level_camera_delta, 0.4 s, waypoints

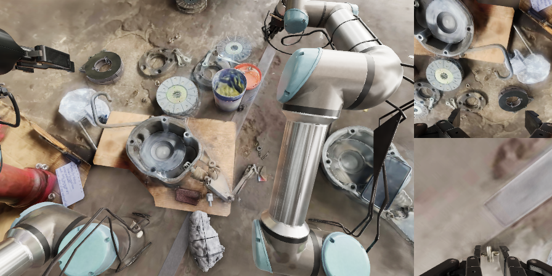R 275 723 807, -11 97 23, -91 0 -42, 28. L -349 347 311, 1 88 48, -100 1 1, 88. Camera 744, -3 93 37, 100 3 0

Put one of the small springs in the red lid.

R502449493500499500472
